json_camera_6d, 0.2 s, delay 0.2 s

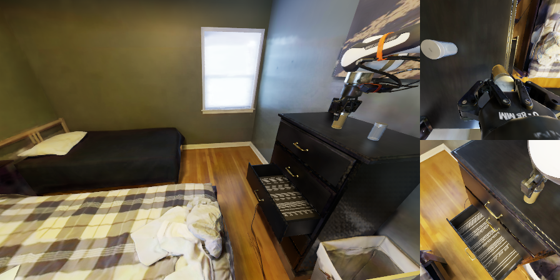R 678 -113 735, 0 89 45, -99 5 -12, 45. Camera 333, 0 -89 -46
{"arm": {"position": [0.678, -0.113, 0.735], "rotation": [0.127, 0.451, -0.883, -0.992, 0.054, -0.115], "gripper": 0.045}}

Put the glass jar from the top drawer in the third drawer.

{"arm": {"position": [0.648, -0.106, 0.719], "rotation": [0.128, 0.452, -0.883, -0.992, 0.057, -0.115], "gripper": 0.004}}
